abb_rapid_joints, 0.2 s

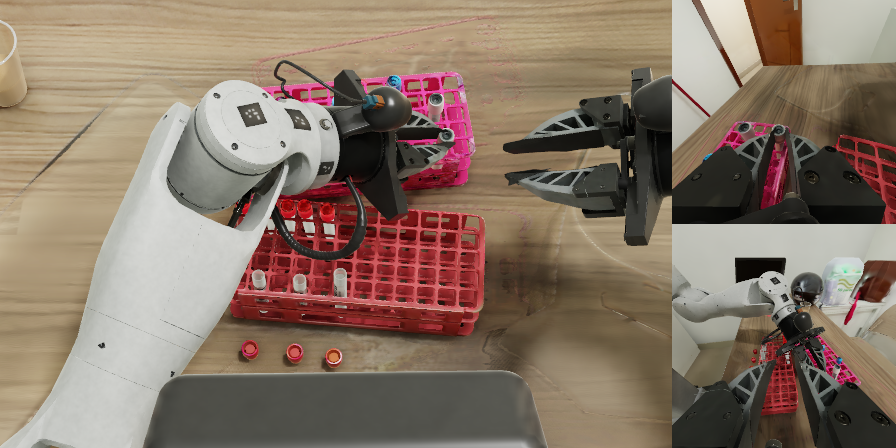R joints -84 -32 85 -105 34 18 71, 380 -143 228, 17 89 -42, 98 -18 0, 30. L joints 73 -85 -68 -89 22 27 -56, 482 -101 103, 37 -76 -53, -93 -33 -16, 15. Camera 6 -4 859, 45 1 -89, 0 -100 -1
T_ROB_R: MoveAbsJ [-83.8,-32.2,84.9,-104.9,34.4,18.2,70.7], vmax, fine, tool0;
T_ROB_R: g_MoveTo 29.7;
T_ROB_L: MoveAbsJ [72.6,-85.4,-67.5,-89.3,21.6,27.1,-56.0], vmax, fine, tool0;
T_ROB_L: g_MoveTo 14.8;

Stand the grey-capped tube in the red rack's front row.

T_ROB_R: g_MoveTo 30.3;
T_ROB_L: MoveAbsJ [70.5,-85.8,-67.8,-87.7,20.9,29.9,-58.1], vmax, fine, tool0;
T_ROB_L: g_MoveTo 0.0;
